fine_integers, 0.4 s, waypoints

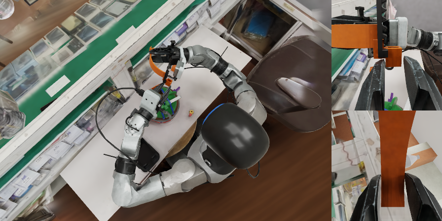R 371 -40 301, 52 81 26, 7 -34 94, 25. L 258 -4 290, 24 -97 -9, -97 -24 -2, 18. Camera 82 155 919, 18 -16 -97, -67 -74 0
37072,-3956,30106,6949,16249,22815,2492,25753,-449,28998,14516,-11615,13433,1825

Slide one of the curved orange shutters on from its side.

36843,-3738,30236,6780,16346,22926,4072,25778,-411,28959,14507,-11668,13437,0
